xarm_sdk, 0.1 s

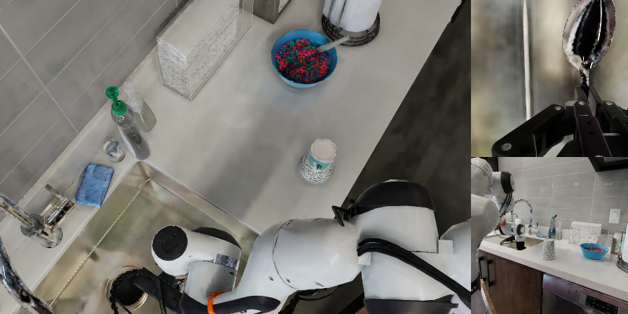R 445 497 -142, 0 1 -100, 94 35 0, 9. Camera 219 508 1062, 31 -23 -92, -60 -80 0
arm.set_servo_cartesian([444.8, 496.5, -142.1, 179.9, -0.4, 110.3])
arm.set_gripper_position(87)

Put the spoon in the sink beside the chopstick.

arm.set_gripper_position(471)
